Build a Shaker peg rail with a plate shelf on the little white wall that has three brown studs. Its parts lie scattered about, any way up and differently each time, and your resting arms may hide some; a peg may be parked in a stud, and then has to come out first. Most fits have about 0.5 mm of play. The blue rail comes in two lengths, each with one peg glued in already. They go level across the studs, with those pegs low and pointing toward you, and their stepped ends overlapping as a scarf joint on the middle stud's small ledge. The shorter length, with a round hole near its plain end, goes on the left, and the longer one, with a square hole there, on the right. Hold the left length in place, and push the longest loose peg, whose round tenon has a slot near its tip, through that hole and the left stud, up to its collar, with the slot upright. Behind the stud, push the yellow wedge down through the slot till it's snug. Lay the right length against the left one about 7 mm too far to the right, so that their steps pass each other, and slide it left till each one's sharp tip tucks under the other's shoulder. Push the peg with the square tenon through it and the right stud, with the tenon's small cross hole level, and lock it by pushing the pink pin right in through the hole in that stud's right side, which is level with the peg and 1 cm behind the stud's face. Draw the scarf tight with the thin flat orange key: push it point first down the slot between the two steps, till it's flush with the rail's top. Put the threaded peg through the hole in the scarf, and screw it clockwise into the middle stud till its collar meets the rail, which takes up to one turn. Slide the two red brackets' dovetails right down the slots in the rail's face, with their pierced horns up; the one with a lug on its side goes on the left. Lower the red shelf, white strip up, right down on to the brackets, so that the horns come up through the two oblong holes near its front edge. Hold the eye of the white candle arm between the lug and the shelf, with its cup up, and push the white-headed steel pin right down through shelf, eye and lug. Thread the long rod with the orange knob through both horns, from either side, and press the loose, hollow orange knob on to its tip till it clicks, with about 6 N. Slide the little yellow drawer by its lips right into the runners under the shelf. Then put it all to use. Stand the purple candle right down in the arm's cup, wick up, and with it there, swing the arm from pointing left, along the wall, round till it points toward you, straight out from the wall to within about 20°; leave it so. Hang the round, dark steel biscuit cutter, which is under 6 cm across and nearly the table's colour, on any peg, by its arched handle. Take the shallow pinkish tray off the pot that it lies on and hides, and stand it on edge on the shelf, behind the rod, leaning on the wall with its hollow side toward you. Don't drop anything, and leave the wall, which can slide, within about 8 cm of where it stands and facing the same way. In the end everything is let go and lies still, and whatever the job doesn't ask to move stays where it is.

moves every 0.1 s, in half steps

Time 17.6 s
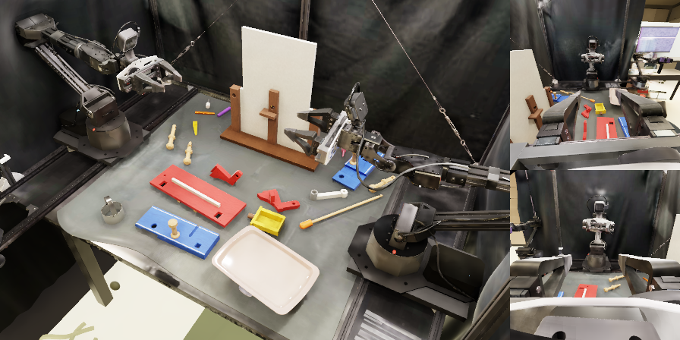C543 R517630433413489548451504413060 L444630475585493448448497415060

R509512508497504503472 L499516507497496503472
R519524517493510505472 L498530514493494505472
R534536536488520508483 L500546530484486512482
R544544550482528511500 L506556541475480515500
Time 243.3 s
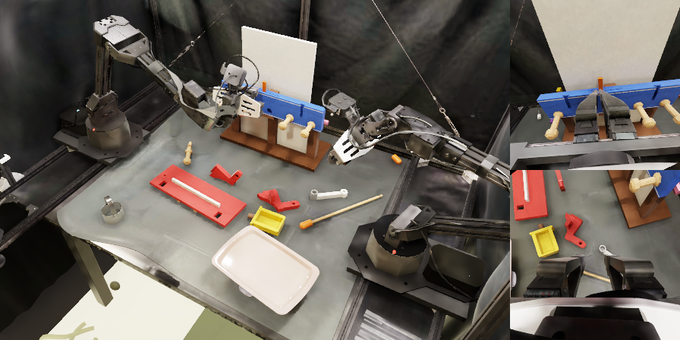C543 R546663437460580545429504430024 L497651504553514584584507446000

L461474516456512528500
L473460524445508531500
L485450532437502532500
L502444534436496523500
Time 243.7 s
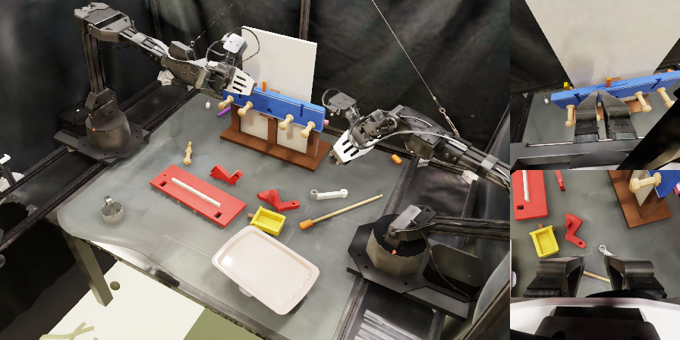C543 R546663437460580545429504430024 L493644507550549571580506440000

L509444529441492514500
L528470517458490508500
L542492513472488507500
L549518509485488508500
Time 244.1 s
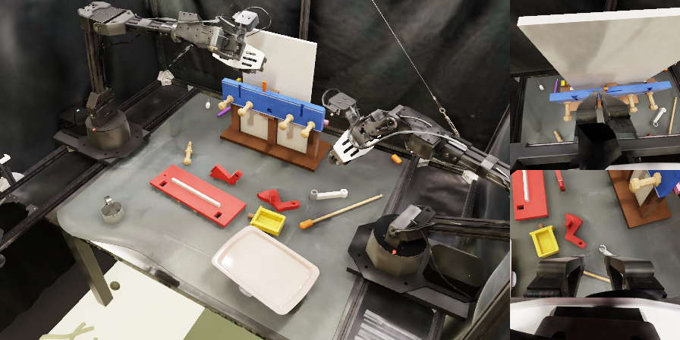C543 R546663437460580545429504430024 L498640510542568560583497444000

L544530510492488509500
L536532508498492509500
L527526511500494506500
L518518510
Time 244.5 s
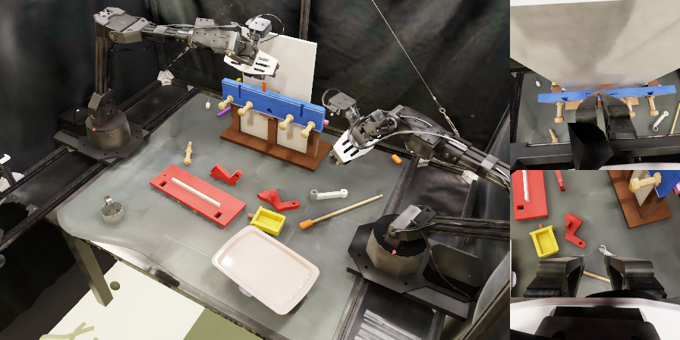C543 R546663437460580545429504430024 L504644510537571560585500447000

L509506511
L506502511
L505500510
L503500511
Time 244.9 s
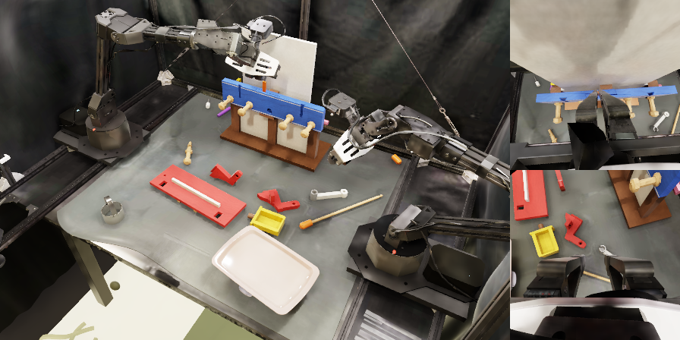C543 R546663437460580545429504430024 L504645510536571560585500448000

L503502511
L502500510
L502500504
hold
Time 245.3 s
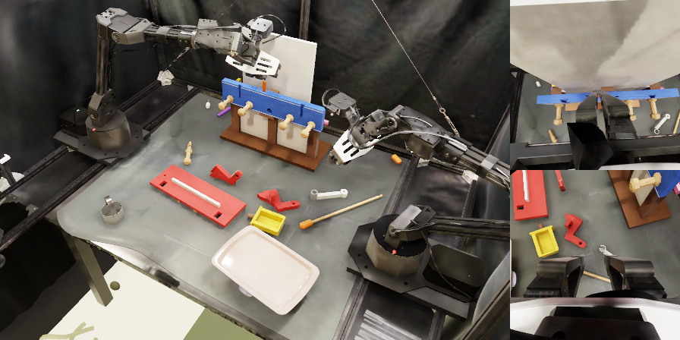C543 R546663437460580545429504430024 L505645511536571560586500449000

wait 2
L500502500
L500504497
L500504497
L498508496
L498510496
L498514496
L497516497
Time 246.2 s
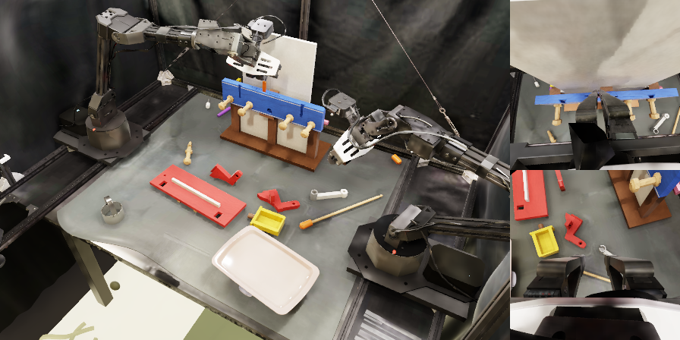C543 R546663437460580545429504430024 L505646511536571560586500448000

L494518497
L494518497
L496516496
L494514497
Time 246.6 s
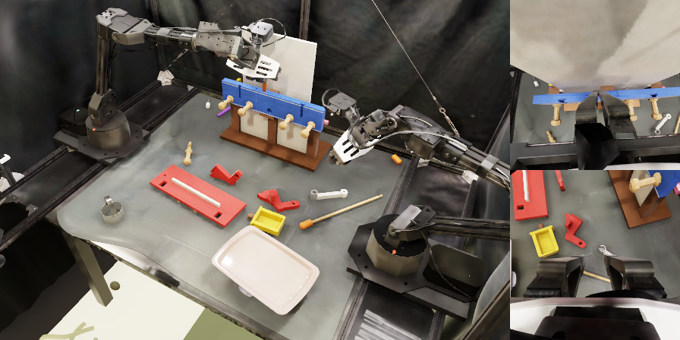C543 R546663437460580545429504430024 L505647511536571560586500448000

L496514496
L496516496
L496516496
L496514496
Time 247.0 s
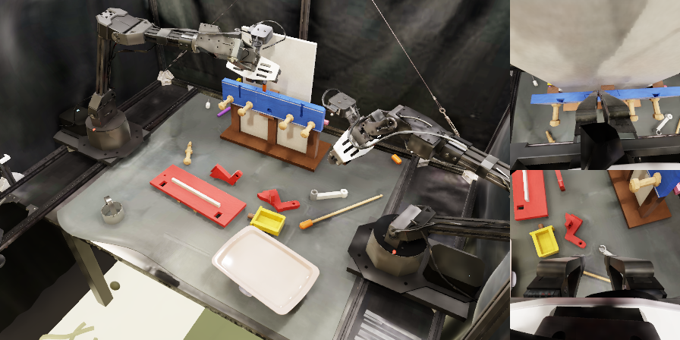C543 R546663437460580545429504430024 L505649511536571560586500449000

L496514496
L496516496
L496516496
L496516496
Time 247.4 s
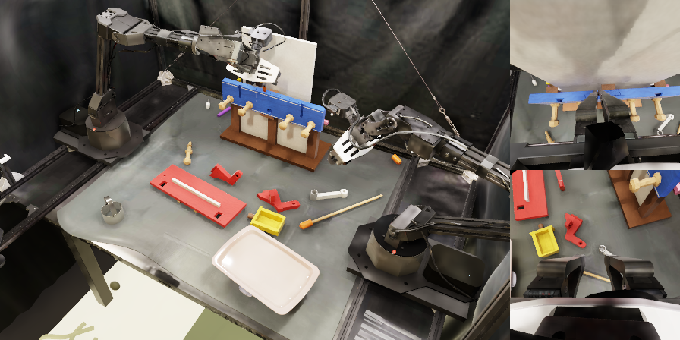C543 R546663437460580545429504430024 L505651511536571560586500449000

L496516496
L496516496
L496516496
L496514496
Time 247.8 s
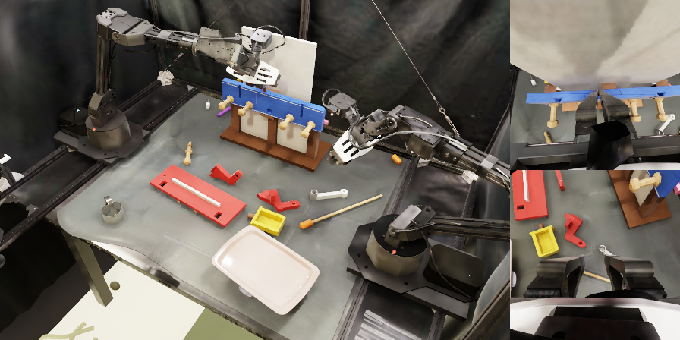C543 R546663437460580545429504430024 L505652511536571560586500449000

L496516496
L496516496
L496516496
L496516496
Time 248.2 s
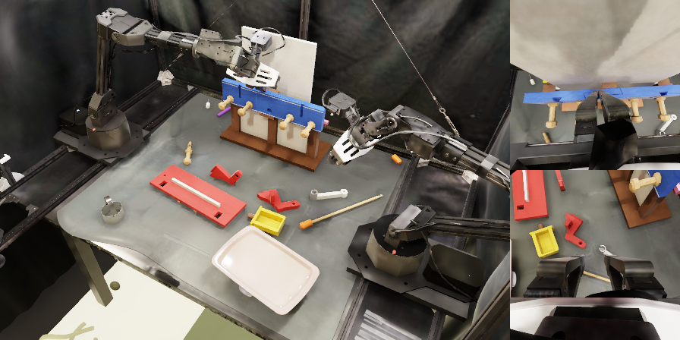C543 R546663437460580545429504430024 L504654511536571560586500449000

L497516494
L496516496
L496516496
L496516496
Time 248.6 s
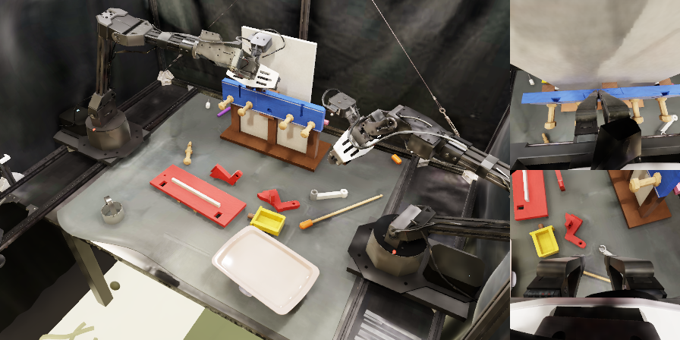C543 R546663437460580545429504430024 L505655511536571561586500449000

L494518495
L494522495
L494524495
L493524493
